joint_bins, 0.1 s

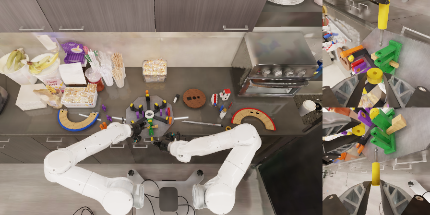R joints -162 55 139 -132 160 -27 -14, 339 82 67, 42 67 -61, 9 -70 -71, 12. L joints 140 23 -121 -121 19 -10 -13, 435 121 93, 47 -59 -66, -13 70 -71, 25. Camera -111 26 1234, 51 1 -86, 1 -100 -1

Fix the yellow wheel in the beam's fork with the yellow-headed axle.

128 128 128 128 128 128 128 0 129 129 128 128 129 128 128 0
